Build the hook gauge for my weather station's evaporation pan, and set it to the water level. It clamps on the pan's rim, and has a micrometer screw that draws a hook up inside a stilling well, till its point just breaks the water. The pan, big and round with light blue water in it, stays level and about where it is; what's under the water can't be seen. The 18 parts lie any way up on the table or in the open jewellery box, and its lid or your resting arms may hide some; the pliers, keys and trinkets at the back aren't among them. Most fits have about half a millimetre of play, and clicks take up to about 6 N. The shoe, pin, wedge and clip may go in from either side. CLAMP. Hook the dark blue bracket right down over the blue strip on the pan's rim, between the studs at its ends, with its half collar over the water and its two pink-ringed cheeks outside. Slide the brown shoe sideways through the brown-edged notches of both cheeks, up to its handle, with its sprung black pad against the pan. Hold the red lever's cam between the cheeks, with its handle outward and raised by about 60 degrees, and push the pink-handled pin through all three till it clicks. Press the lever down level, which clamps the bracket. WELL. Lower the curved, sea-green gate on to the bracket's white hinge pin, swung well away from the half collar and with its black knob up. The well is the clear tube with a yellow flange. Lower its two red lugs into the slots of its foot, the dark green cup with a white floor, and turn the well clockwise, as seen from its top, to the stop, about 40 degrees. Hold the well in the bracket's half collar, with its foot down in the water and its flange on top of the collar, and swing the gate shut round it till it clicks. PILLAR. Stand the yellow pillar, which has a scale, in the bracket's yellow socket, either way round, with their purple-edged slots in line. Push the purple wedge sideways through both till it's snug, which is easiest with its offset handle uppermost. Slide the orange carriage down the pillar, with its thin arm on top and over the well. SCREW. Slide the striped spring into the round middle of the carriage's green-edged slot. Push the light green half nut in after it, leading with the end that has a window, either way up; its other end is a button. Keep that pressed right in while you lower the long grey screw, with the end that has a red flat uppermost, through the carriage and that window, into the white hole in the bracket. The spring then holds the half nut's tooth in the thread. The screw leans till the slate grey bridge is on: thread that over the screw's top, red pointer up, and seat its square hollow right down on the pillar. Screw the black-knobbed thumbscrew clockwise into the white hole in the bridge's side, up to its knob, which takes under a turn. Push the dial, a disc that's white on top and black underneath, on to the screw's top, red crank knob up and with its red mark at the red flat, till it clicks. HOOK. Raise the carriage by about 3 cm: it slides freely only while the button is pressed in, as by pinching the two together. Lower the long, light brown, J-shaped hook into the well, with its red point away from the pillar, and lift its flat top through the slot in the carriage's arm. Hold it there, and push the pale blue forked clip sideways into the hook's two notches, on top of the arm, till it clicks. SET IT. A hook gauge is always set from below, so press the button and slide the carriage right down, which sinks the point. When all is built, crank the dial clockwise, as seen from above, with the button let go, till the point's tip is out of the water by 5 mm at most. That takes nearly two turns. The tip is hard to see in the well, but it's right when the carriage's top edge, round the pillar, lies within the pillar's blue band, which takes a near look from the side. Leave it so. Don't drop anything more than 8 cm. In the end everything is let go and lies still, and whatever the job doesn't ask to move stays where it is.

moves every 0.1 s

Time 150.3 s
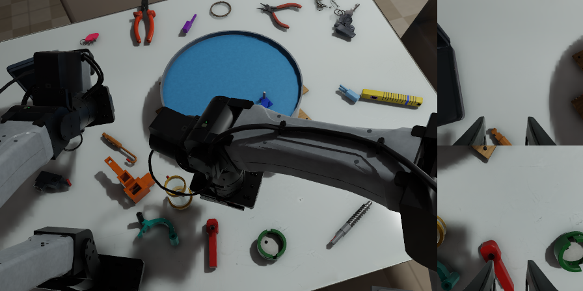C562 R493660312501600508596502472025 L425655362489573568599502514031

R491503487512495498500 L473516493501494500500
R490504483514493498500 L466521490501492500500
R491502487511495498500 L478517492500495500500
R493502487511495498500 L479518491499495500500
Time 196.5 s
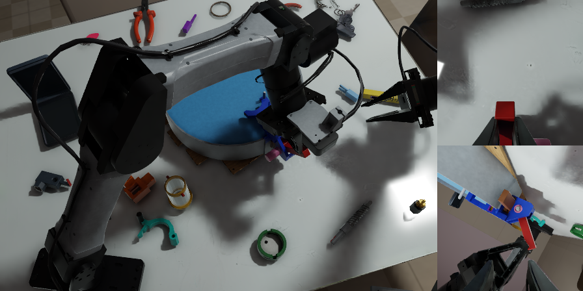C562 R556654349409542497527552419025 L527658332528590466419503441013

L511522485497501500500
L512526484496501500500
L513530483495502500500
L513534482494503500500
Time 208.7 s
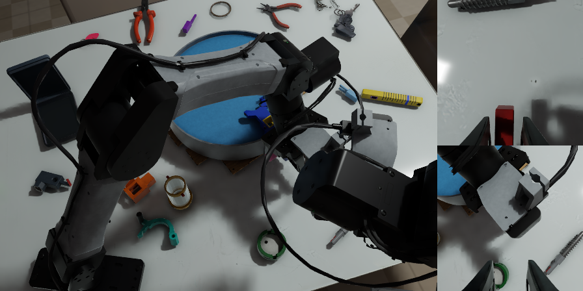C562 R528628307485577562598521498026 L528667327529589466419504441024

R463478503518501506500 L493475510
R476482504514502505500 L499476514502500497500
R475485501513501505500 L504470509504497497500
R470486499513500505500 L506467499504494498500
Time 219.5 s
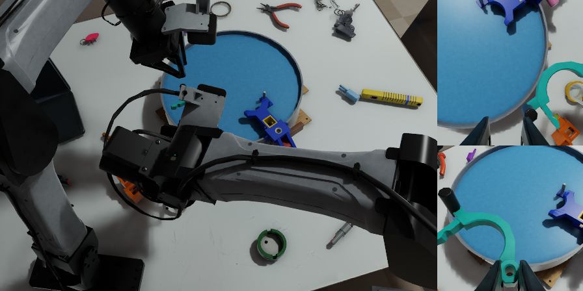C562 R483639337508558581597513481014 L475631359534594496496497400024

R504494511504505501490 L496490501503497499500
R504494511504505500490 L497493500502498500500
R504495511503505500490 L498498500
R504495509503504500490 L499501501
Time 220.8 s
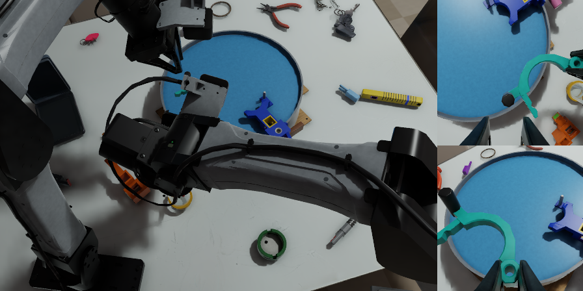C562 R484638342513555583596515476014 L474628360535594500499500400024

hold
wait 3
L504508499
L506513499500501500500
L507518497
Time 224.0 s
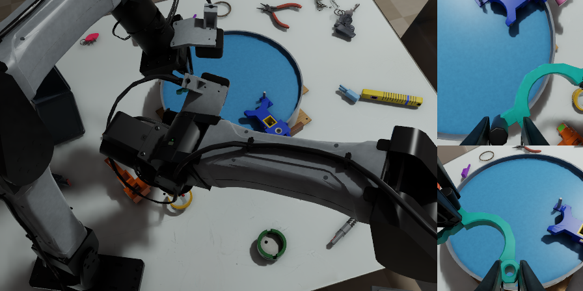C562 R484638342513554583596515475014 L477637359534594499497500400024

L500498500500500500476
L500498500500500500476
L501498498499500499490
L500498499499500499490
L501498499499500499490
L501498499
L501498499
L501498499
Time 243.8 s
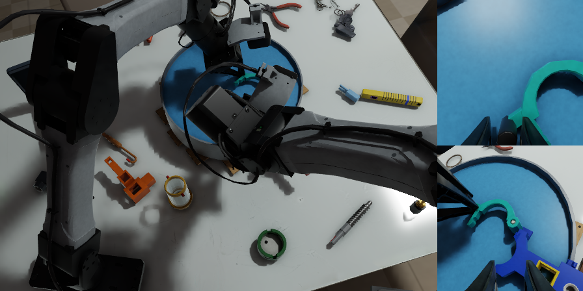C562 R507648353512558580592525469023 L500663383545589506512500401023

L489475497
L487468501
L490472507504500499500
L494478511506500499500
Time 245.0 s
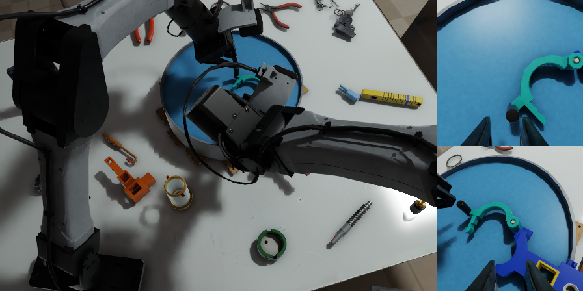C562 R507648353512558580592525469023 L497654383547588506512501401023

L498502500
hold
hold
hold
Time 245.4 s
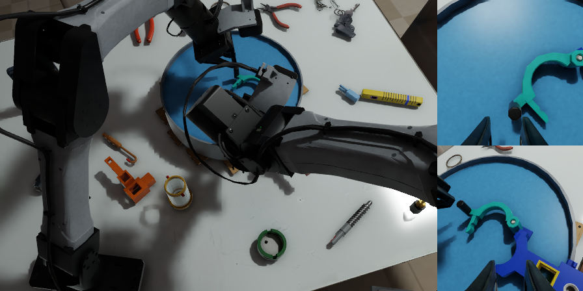C562 R507648353512558580592525469023 L496654383546589507512501401023

hold
R504490507496499505500 L500501499500500500530
R508480513491498511500 L500501499500500500530
R509474517488496517500 L500501499500500500514
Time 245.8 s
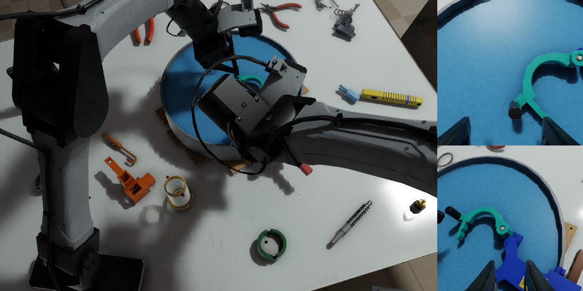C562 R512647355511563577590526465023 L496654383546589507512502401052

R502470518488493522500 L500502499
R497476513488491521500 L496493488499501501500
R494483508488489519500 L491483478
R492486505489489517500 L488476471499502502500
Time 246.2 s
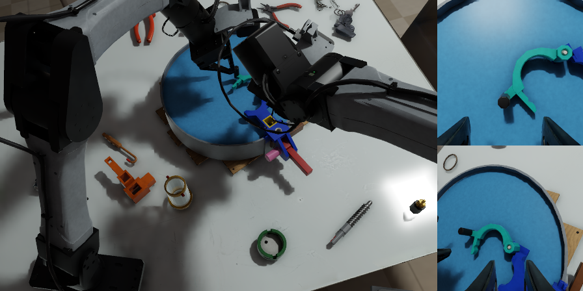C562 R516641360499571570585538463023 L495651381545589507512501401052

R492484504491489517500 L488479466499503503500
R493479504493489518500 L488488461498504505500
R494476504493489518500 L488497459497504507500
R494474503494489518500 L490503456497504509500
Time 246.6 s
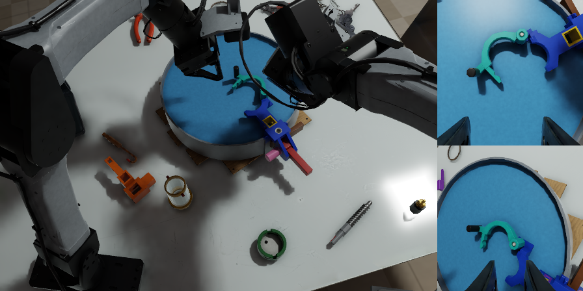C562 R519638362482577561579548462023 L489642368542591506510502401052

R494473502495489519500 L491506455497505509500
R494473500495488519500 L490508455497504510500
R495470499496488519500 L488511456498504510500
R495468499497487519500 L487514456498505511500
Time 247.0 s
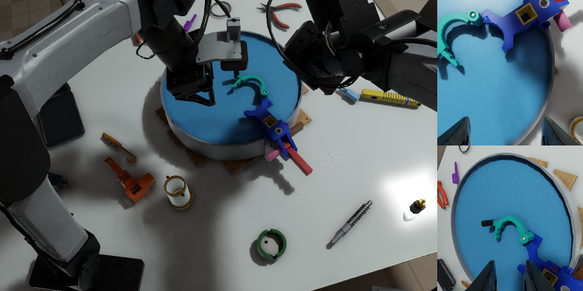C562 R522633364467577555572558462023 L486642354535594504504502400052

R495466498498487519500 L486516457497504511500
R496465497499487519500 L484520459497504512500
R497463495500487519500 L483522460498504513500
R498463494500487519500 L482523460498504513500
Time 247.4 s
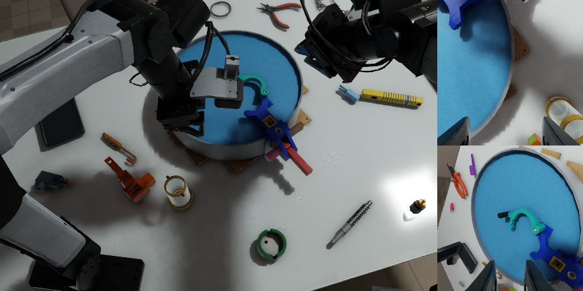C562 R526626364452572551563568463023 L481645340525597501497502400052

R498461493501486520500 L480525462499504513500
R499460491502486520500 L478527463499504513500
R499459490503486519500 L478529465499504514500
R500458488504486519500 L480529471500504513500
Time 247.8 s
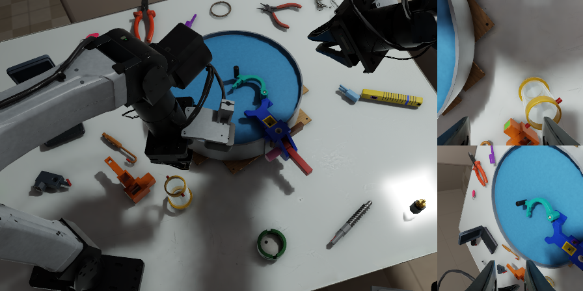C562 R530620363439564547554577465023 L475651329515599500491501400052

R500460488504486518500 L482528477501503511500
R500463488504486516500 L484526483501502510500
R498467489504487514500 L486522485500502509500
R495472491505489511500 L490517490500501507500
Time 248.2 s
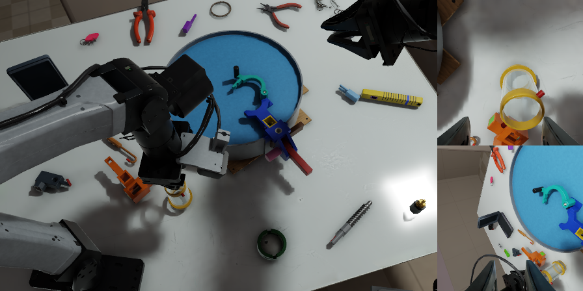C562 R533612361428554543544584468023 L471657322507600501486502401052

R496475490505490511500 L493517493500501506500
R499477490505490510500 L496517495500500505500
R501480491505491510500 L496517494499500505500
R500484491505491509500 L495517494499500505500
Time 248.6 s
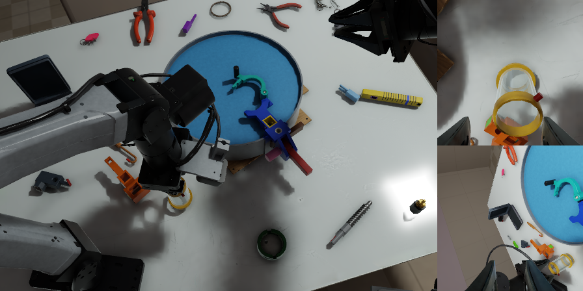C562 R535607360422547541538588472023 L469661321505600503484503401052

R499486490504491509500 L495517494499500505500
R500489490503491508500 L495517494498500505500
R500491490502491508500 L496516494498500505500
R498494492502492507500 L497514495498500505500
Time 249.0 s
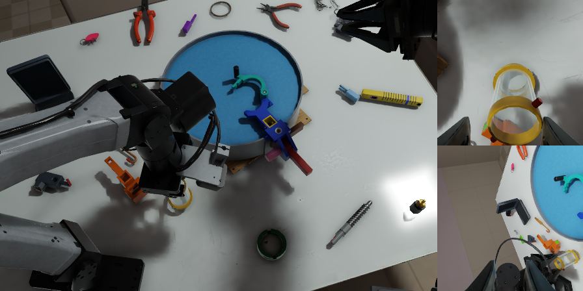C562 R537605359418541539534591475023 L469663321503600503483504401052

R496496492502493505500 L497513495498500505500
R495497493501494504500 L496512496498499505500
R495496495502494503500 L496512496498499505500
R496496495502495503500 L496511496497499504500
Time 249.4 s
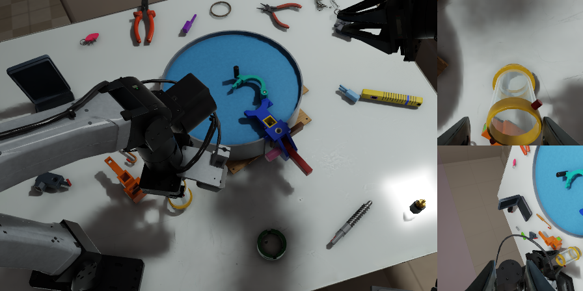C562 R537605358417540538533591476023 L469663321503600504483504402052

R496496496502495503500 L497511496497499504500
R497497497501496502500 L497509496498499504500
R498498498501497501500 L499505498
L499502499
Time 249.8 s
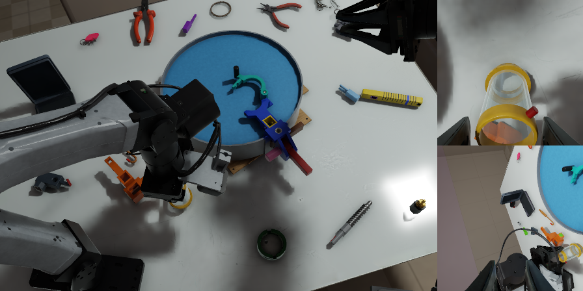C562 R536604357414537535532593479023 L468666320499600502484501401052

hold
hold
hold
R500501502
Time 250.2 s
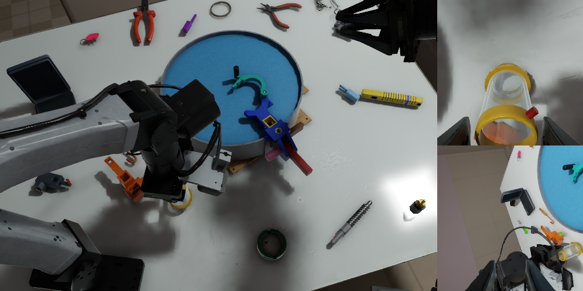C562 R536604357414537535531593479023 L468666320499600501484501401052

R500500502
R500500502 L500508500499501500507
R500500502 L501513499499500499507
R500500502 L500515498
L499513499
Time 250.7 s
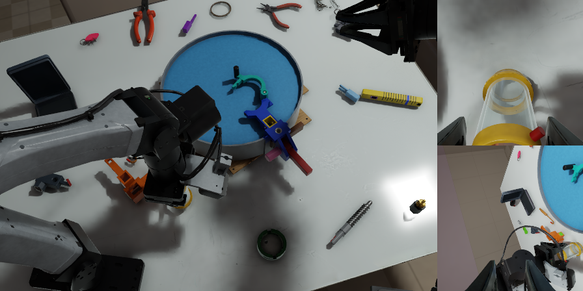C562 R536603357414537535531593479023 L468670320500600502484502401059

L500508499
R500501502 L500507499
R500502501 L500507500
R500502501 L500508500
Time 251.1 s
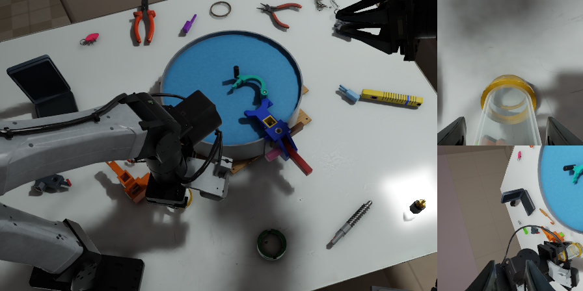C562 R536603357414537535531593479023 L468672320500600502484502401059

L499508499
L500507499
L500504499
hold
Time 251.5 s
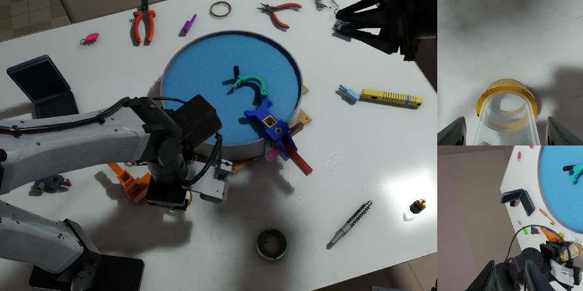C562 R536604357414537535532593479023 L468675319499600501484501401059

hold
hold
L500500500500500500469
L500500500500500500469
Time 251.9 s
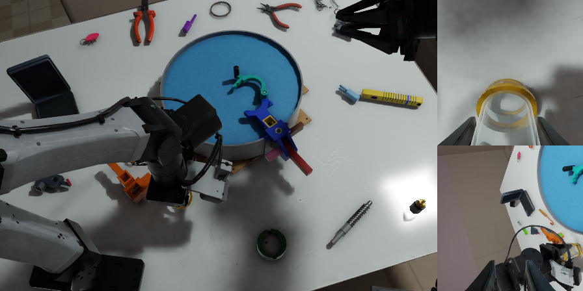C562 R536604357414537535532592479023 L468675319499600501484501401042

L500500500500500500484
L500500500500500500488
L500500500500500500488
L500500500500500500488
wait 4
R487506505500500500530 L500485500500500499490
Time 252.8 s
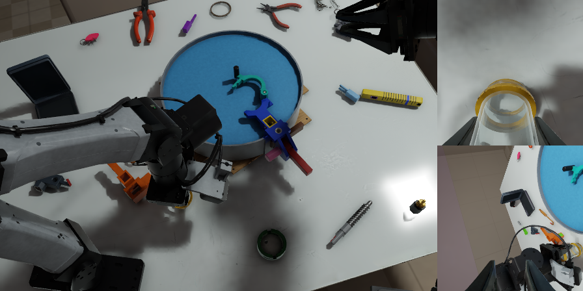C562 R536603358414537536532593480030 L468675319499600501484501401040

R474511509499500501530 L499471499501500498490
R472516507496500500514 L502466501502500496490
R481519501492500500500 L513455511510500488490
R493515500494501500500 L515450513513500484490
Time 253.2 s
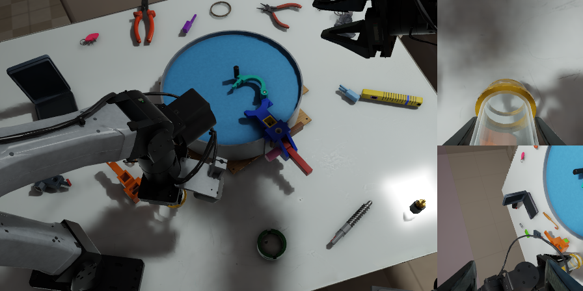C562 R529605361414536535531593481052 L466667318501600503484503401040

R498509499497501500500 L512453511512499485490
R498508497 L517457515513499483490
R498507497 L521461518514499481490
R497507497 L527462522516499479490
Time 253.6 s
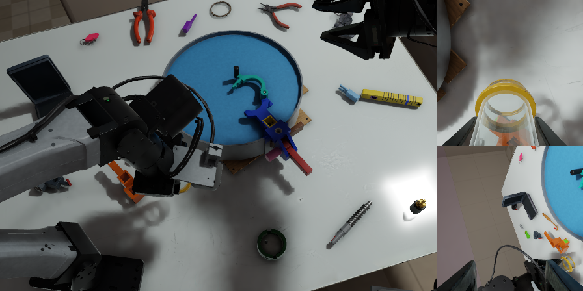C562 R529606361414537535531593479052 L471657322516597516486519403040

R497504497 L531462525516498477490
R498502498 L532465526515498478490
L532467526514498478490
L531469526514498479490
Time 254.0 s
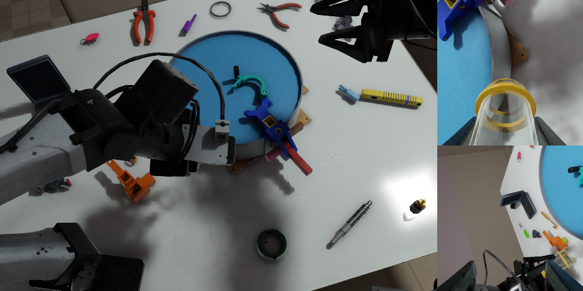C562 R528607360414537535531592478052 L483647332539586535494540408040

L529472525513499480490
L516483514507499487490
L515484514507499487490
L520480519509499484490
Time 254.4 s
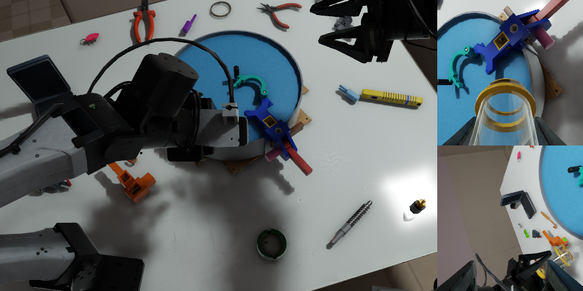C562 R528607360414537535531592478052 L491641339553572545502552415040

L515482515507499487490
L514485514506499488490
L518483518508500486490
L522477522511500482490
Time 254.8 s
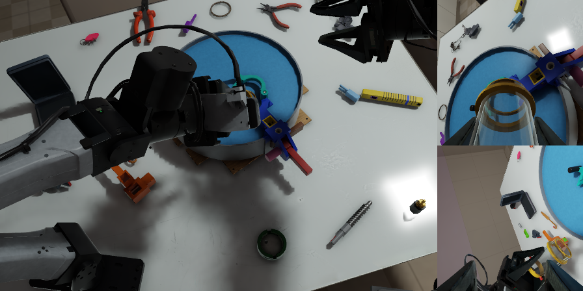C562 R528607360414537535531592478052 L499633345564555554512562422040

L521477521511500482490
L519478518511500483490
L517479517511501483490
L514478515511501483490
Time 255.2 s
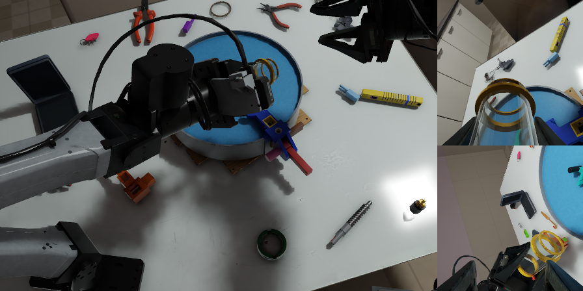C562 R528607360414537535531592478052 L507624352574529561527570434040

L513479514511501483490
L511479512510501484490
L508483510509501486490
L505487507506501490490
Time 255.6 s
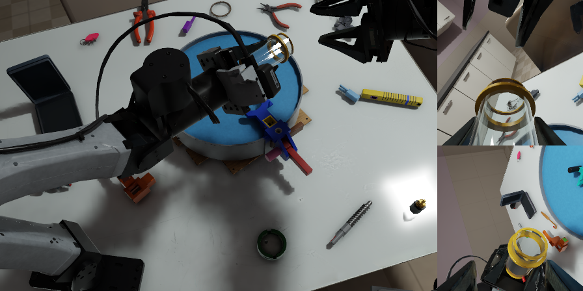C562 R528607360414537535531592478052 L511617356578507562539572443040

L505491506504501492490
L505491506504501493490
L505492506504501494490
L505493506503501496490
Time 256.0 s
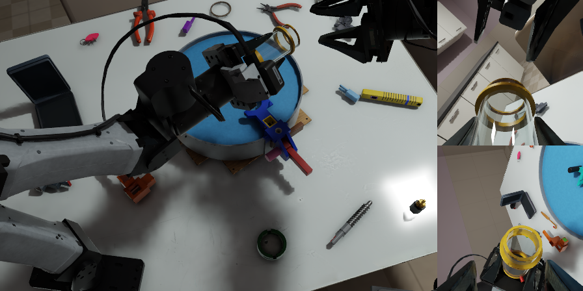C562 R528607360414537535531592478052 L514614357579497562544572447040

L504492505503501496490
L505488505503501495490
L505485505504501494490
L505485505504501495490
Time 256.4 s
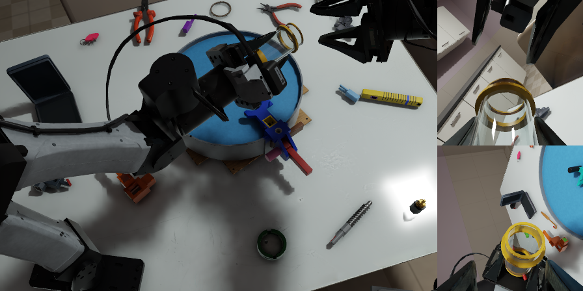C562 R528607360414537535531592478052 L515615358579494561546572448040

L503486504503500496490
L502485503502500496490
L502483503503500496490
L502484503502500496490
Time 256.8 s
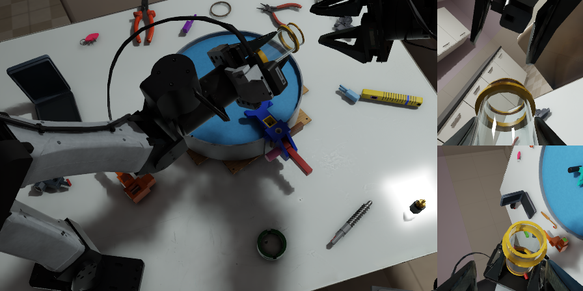C562 R528607360414537535531592478052 L516615358579493561546572448040

L501484503502500496490
L502485503502500497490
L501488502502500497490
L500492502
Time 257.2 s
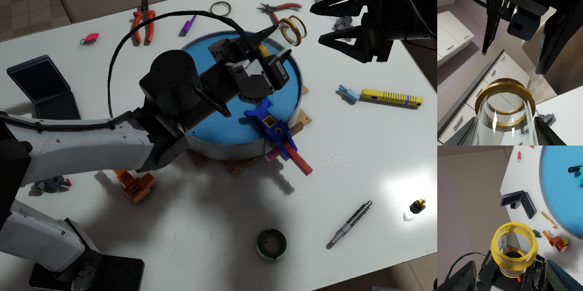C562 R528607360414537535531592478052 L516611359579490561548572450040

L500497501
hold
hold
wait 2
R494502501500500500507
